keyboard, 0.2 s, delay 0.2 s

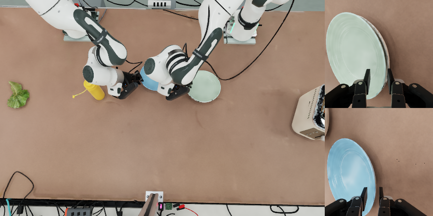R -127 1006 497, 52 80 29, -70 60 -38, 24. L 140 994 453, 55 83 11, -80 56 -21, 32. Camera 1051, 0 95 32, 100 0 0

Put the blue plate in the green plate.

R> d1 f2 x1 L> a8 r13 s2 z13
